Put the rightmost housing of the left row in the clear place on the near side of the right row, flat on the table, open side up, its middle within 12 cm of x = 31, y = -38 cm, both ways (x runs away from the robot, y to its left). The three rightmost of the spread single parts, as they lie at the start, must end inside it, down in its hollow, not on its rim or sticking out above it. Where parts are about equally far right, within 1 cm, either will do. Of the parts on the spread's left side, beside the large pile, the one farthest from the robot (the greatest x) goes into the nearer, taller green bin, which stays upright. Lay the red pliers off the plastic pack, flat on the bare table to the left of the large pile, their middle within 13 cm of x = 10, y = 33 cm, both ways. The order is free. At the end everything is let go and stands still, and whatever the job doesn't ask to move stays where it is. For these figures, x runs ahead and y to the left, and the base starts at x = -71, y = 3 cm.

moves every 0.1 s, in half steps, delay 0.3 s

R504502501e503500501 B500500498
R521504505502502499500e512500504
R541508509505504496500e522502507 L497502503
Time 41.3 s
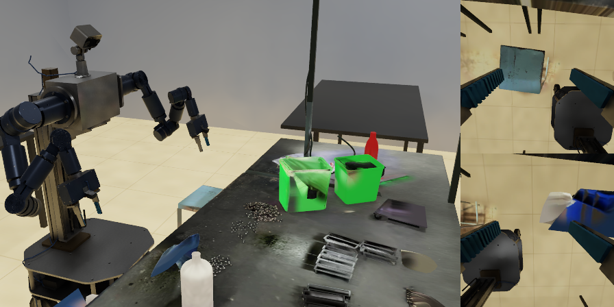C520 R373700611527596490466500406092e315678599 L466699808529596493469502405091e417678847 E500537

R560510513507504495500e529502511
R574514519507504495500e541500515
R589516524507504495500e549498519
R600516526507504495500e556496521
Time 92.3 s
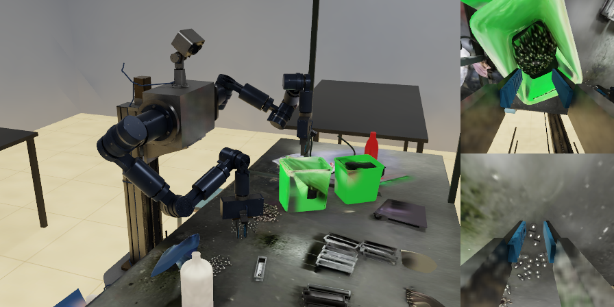C520 R513727628499600501403499477024e460677594 L581667702501600500473500404041e568628758 E500537

hold
hold
Re503498492
Re503498492
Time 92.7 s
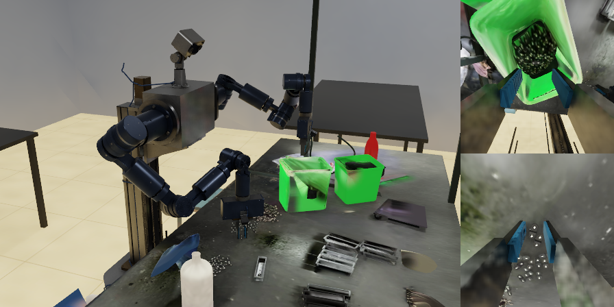C520 R513728628499600501403499477024e460677594 L581667702501600500473500404041e568628758 E500537

hold
hold
hold
R500506500
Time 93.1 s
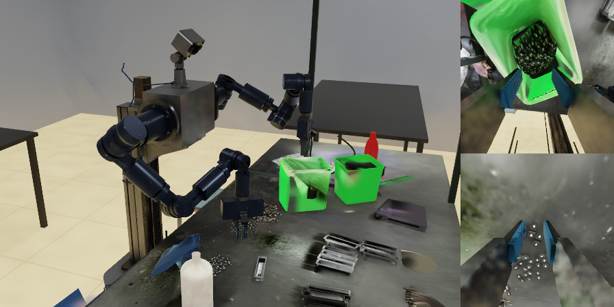C520 R513728629499600501403499477024e460677594 L581667702501600500473500404041e568628758 E500537

R497512499
R497510499
R500506500
R500502500500500500483
R500500500500500500483
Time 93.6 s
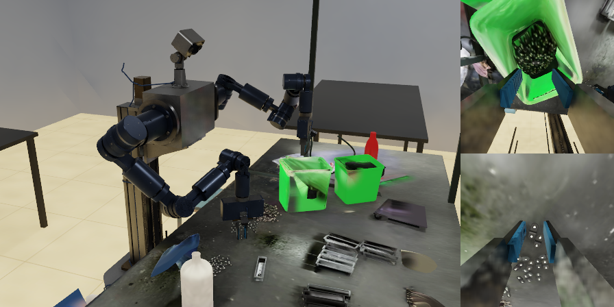C520 R513729629499600501403500477024e460677594 L581667702501600500473500404041e568628758 E500537

hold
hold
hold
hold
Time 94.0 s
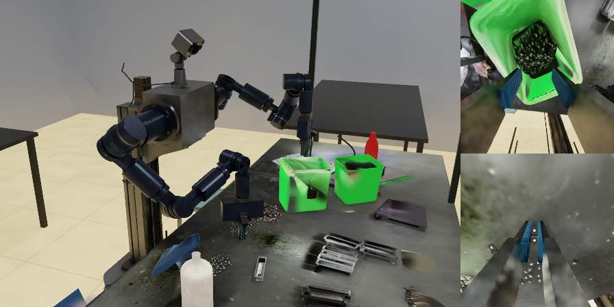C520 R513729629500600501403500477008e460677593 L581667702501600500473500404041e568628758 E500537

R498488501
R500476500
R500476500
R500476500
R500474500e517488489
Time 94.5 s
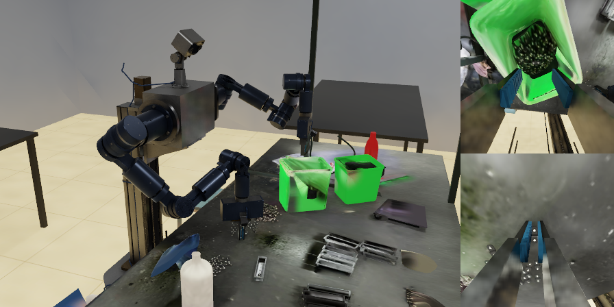C520 R513729628499600500403499477008e460677593 L581667702501600500473500404041e568628758 E500537

R500474500e518486486
R500486500
hold
hold
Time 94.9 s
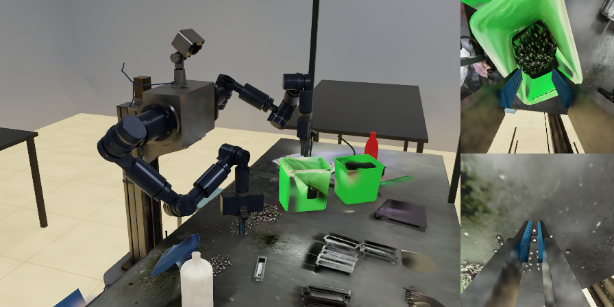C520 R513723629499600501403499477008e462675593 L581667702501600500473500404041e568628758 E500537

hold
R509498485499504498500e500500496
R533498443499512498500e504498483
R555496393497524499500e507494469
R561496355497532497500e509492459
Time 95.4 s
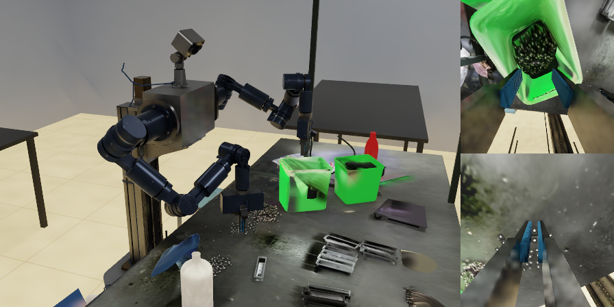C520 R513722628499600501403500477008e463674591 L581667702501600500473500404041e568628758 E500537

R555496336499534498500e507492454
R537498335500534500500e507492456
R521500353501530502500e505492461
R507502387503524501500e505492470
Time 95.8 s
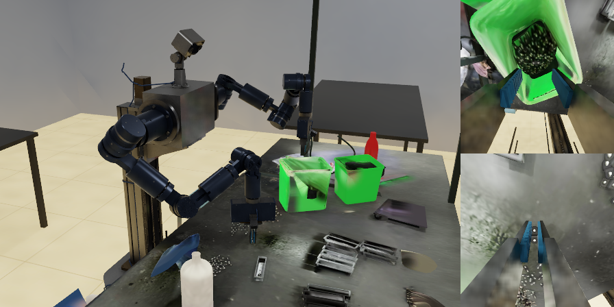C520 R524721603501600499400501495008e465673585 L581667702501600500473500404041e568628758 E500537

R502500432503514501500e503496481
R500500474e503496492
R500500496
hold
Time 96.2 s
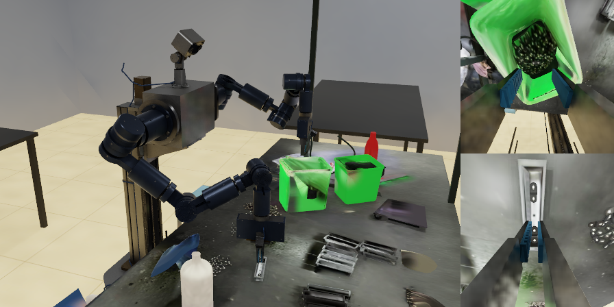C520 R528721575500600501401500516008e466672578 L581667702501600500473500404041e568628758 E500537

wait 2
R500506500
R500510500
R500508500
R499508503
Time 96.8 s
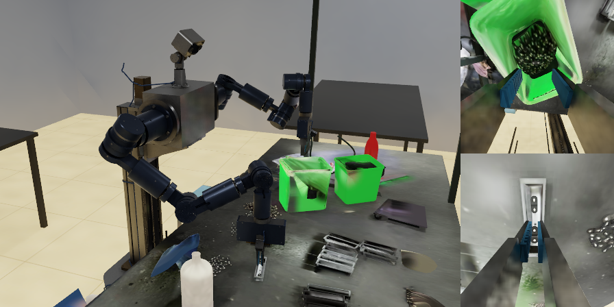C520 R528721572500600501402499517008e466672577 L581667702501600500473500404041e568628758 E500537

R499508503
R500508500
R499506498500500500511
R500502500500500500511
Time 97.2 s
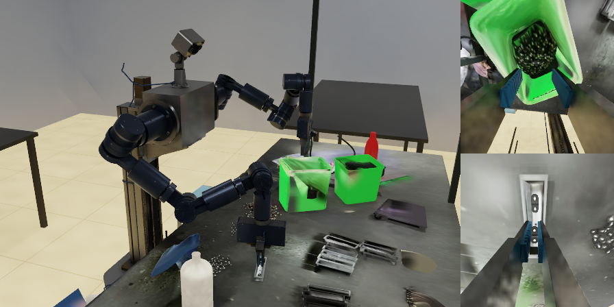C520 R528723573500600501401500517008e465672577 L581667702501600500473500404041e568628758 E500537

hold
hold
hold
hold
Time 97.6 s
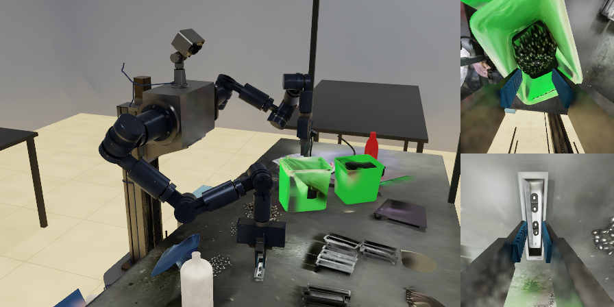C520 R528724573500600501401499517019e465673577 L581667702501600500473500404041e568628758 E500537

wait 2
R499488498
R500476500
R500478500
R500488500
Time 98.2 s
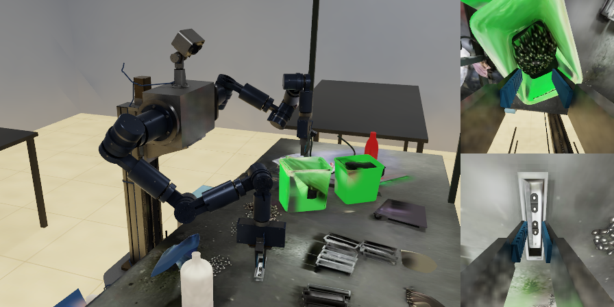C520 R528723573499600501401499517019e465672577 L581667702501600500473500404041e568628758 E500537

hold
hold
hold
R499502513e498502505
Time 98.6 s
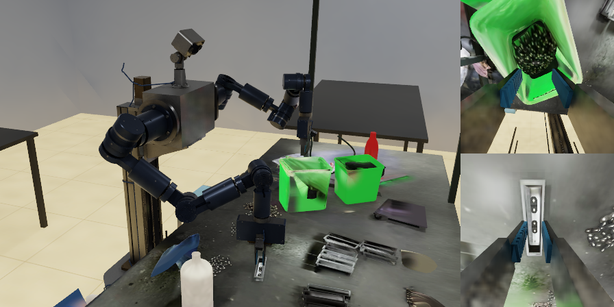C520 R528720572499600500401499517019e466671577 L581667702501600500473500404041e568628758 E500537

R497502549498500501500e497506519
R492502594e495510535
R482504633497500499500e491512547
R468504657e488514555
R453502667500496500500e489510561
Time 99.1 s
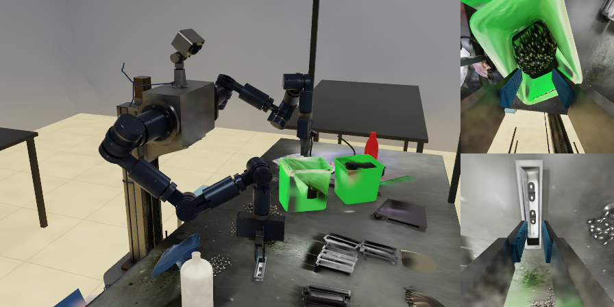C520 R528720580499600500402499518019e466672580 L581667702501600500473500404041e568628758 E500537

R443498665e489508561
R439496645503494501500e488506555
R447496611503494501500e490504543
R465496567e494502526
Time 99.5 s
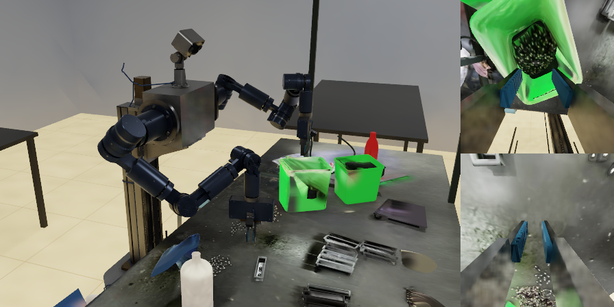C520 R520720614500600498402500518019e464674591 L581667702501600500473500404041e568628758 E500537

R487498525e497502508
R497500503
hold
hold
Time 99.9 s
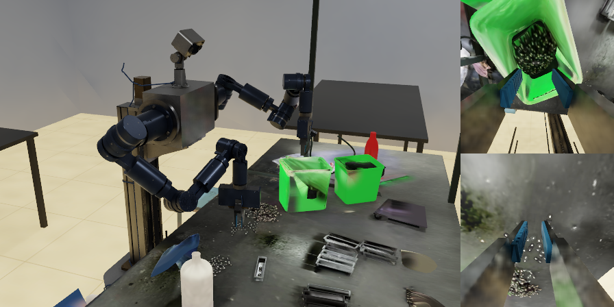C520 R511719635499600500401500515019e462675599 L581667702501600500473500404041e568628758 E500537

hold
R488516498502510499500e487512490
R463546494502526499500e460532478
R456552493500528500500e456532477
R477526497499512503500e478516490
R496506500
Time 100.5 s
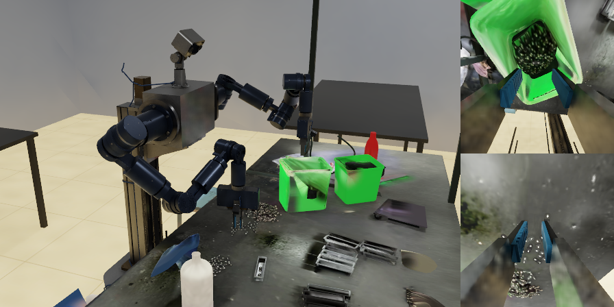C520 R508722634500600500402500522019e460676598 L581667702501600500473500404041e568628758 E500537

hold
hold
hold
R501504502
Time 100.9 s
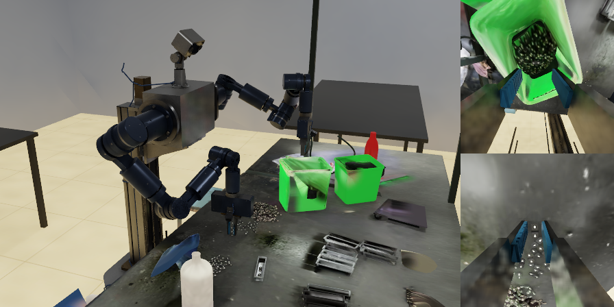C520 R504727633499600500405499531019e456680596 L581667702501600500473500404041e568628758 E500537

R499510503
R501512502
R500512500
R500508500
hold
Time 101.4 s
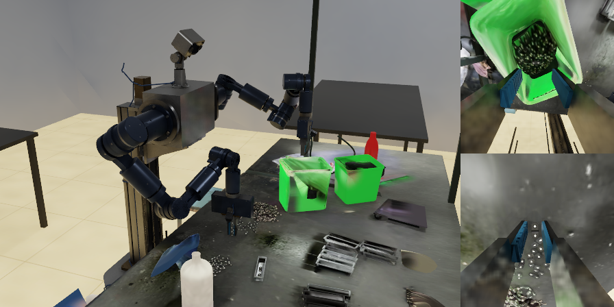C520 R504728634499600500405499531019e455680596 L581667702501600500473500404041e568628758 E500537

R500500500499500498487e504498488
R500500500500500500487e504498488
hold
hold
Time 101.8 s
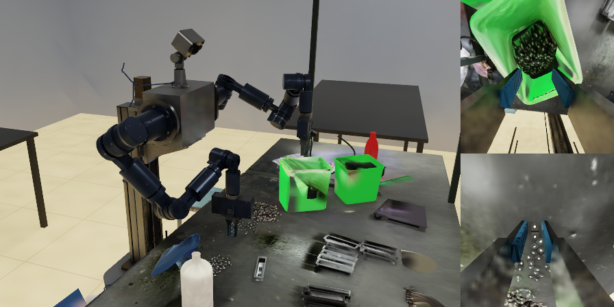C520 R504729634499600500405499531014e455680596 L581667702501600500473500404041e568628758 E500537

hold
R500488500
R500476500
R500476500
R500476500
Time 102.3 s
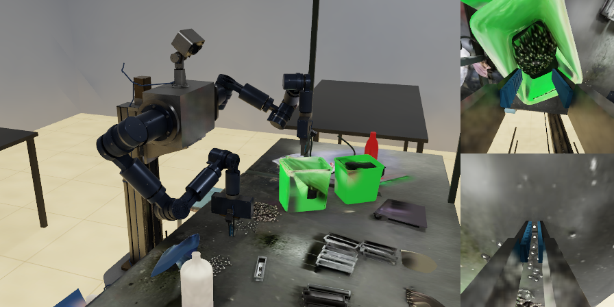C520 R504729634499600500405499531008e456680595 L581667702501600500473500404041e568628758 E500537

R500474500
R501474502e517488489
R500486500e514492486
hold
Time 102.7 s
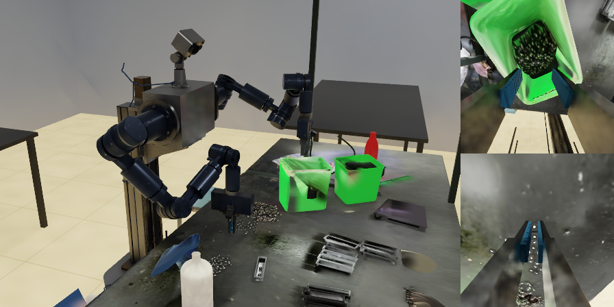C520 R503724633499600500405499531008e458679595 L581667702501600500473500404041e568628758 E500537

hold
hold
hold
R506500493e500500496
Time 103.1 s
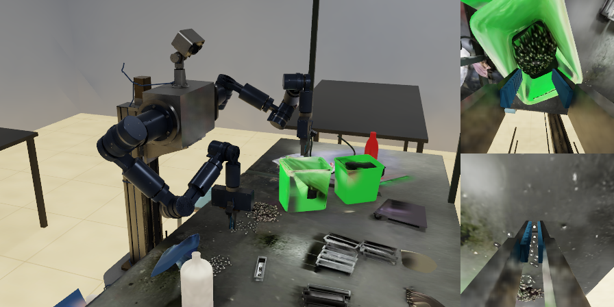C520 R504721634499600500405499531008e460677594 L581667702501600500473500404041e568628758 E500537

R523502471499498498500e504498488
R543502443499496498500e508494477
R557504418497496499500e514490470
R564502399497494499500e518486464
R563498387498494501500e518484460
R559496382500494500500e520482459
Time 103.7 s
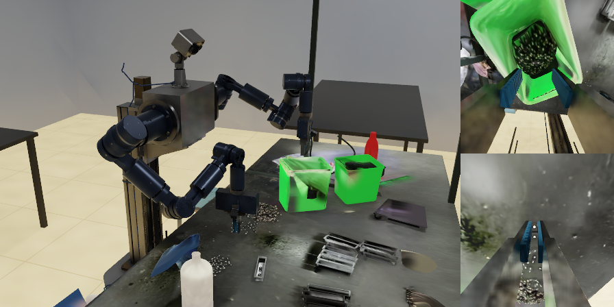C520 R510722625500600500404500527008e461676590 L581667702501600500473500404041e568628758 E500537

R552496385500492500500e516482461
R543494395502492499500e516482465
R533494413502494499500e514484470
R522496432503496501500e510486476
